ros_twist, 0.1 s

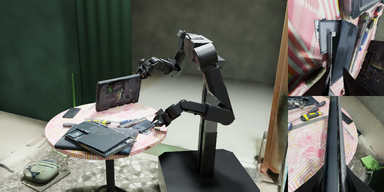R 359 -191 203, 78 24 -58, 46 -85 26, 32. L 292 200 37, 64 -43 -64, 54 -34 77, 22. Camera 524 1844 819, -10 -93 -34, -99 11 0

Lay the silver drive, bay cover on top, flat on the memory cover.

right_twist: {linear: {x: 0.000, y: 0.000, z: 0.000}, angular: {x: 0.00, y: 0.00, z: 0.00}}
right_gripper: {position: 0.000}
left_twist: {linear: {x: -0.046, y: 0.033, z: 0.048}, angular: {x: 0.00, y: 0.00, z: 0.00}}
left_gripper: {position: 0.023}
